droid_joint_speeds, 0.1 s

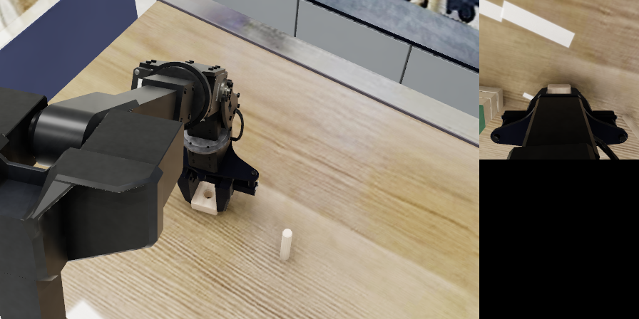R joints 17 18 23 1 48 4, 299 94 19, 1 1 -100, 21 -98 -1, 27. Camera 5 -121 584, 50 30 -81, 52 -86 0

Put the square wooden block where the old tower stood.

[-0.01, -0.05, 0.09, -0.04, -0.15, 0.06, 0.16]
